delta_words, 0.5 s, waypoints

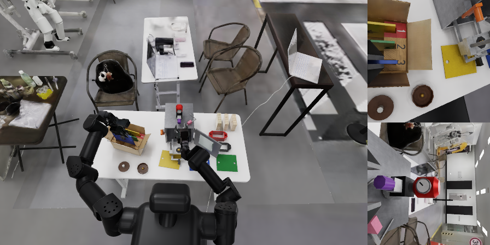R 5 1111 709, -15 18 97, 99 0 15, 44. L -353 1146 658, 38 92 -8, -30 5 -95, 5. Camera 1380, 2 83 56, 100 -2 0

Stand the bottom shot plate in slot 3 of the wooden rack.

R left 5 up 1 away 2 tipaway 0 open 1 L left 1 down 44 away 2 tipnear 1 close 5
